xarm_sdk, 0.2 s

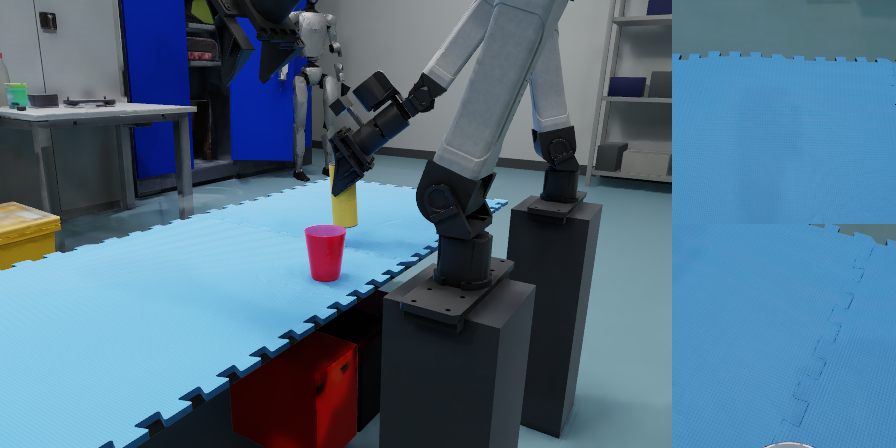R 391 -63 118, 71 31 -63, 41 -91 1, 50. L 340 249 345, 78 -1 -63, 1 -100 3, 74. Camera -213 830 357, 54 -79 -28, -82 -57 0
right.set_servo_cartesian([390.8, -63.4, 117.8, 178.8, -51.1, 25.2])
right.set_gripper_position(577)
left.set_servo_cartesian([339.9, 248.8, 344.9, 177.7, -51.2, 2.2])
left.set_gripper_position(848)

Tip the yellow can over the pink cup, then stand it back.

right.set_servo_cartesian([402.3, -58.5, 149.6, 179.6, -56.0, 24.0])
right.set_gripper_position(416)
left.set_servo_cartesian([339.8, 248.7, 344.7, 177.7, -51.2, 2.2])
